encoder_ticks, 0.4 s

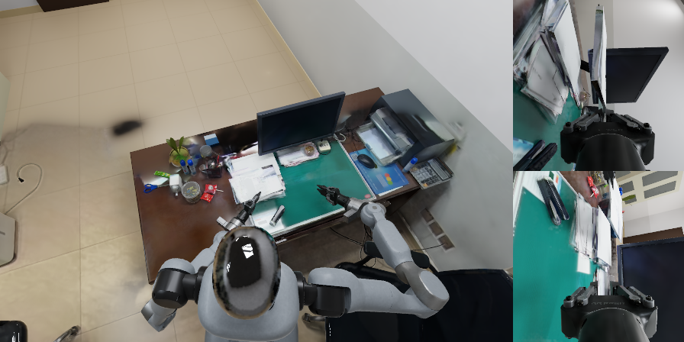R joints -55 17 -5 91 -22 33 -4, 527 -304 171, 63 66 -40, 40 17 90, 22. L joints 82 -68 -1 -107 -104 -5 5, 480 -10 171, 87 -49 -2, 4 2 100, 6. Camera -110 -22 1357, 52 2 -86, 5 -100 0
1426,2238,1993,3084,1795,2421,2000,22,2981,1269,2032,831,867,1994,2101,6

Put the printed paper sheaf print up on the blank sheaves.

1426,2238,1993,3084,1795,2421,2000,22,2905,1204,2064,892,893,1977,2064,0
